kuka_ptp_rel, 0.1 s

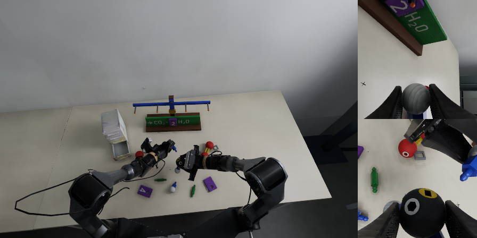R joints 25 97 -29 -63 -38 18, 258 -46 99, 32 75 -57, 95 -28 17, 49. L joints -40 105 -42 8 -27 -81, 342 2 126, 65 -58 -49, 15 -53 83, 29. Camera -87 -25 983, 56 -3 -83, -9 -100 -3

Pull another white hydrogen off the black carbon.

R: PTP_REL {A1 -0.12, A2 -0.03, A3 0.00, A4 -0.32, A5 -0.04, A6 0.05}
R: GRIP(4.9)
L: PTP_REL {A1 0.02, A2 0.07, A3 0.04, A4 0.03, A5 -0.08, A6 0.00}
L: GRIP(0.0)
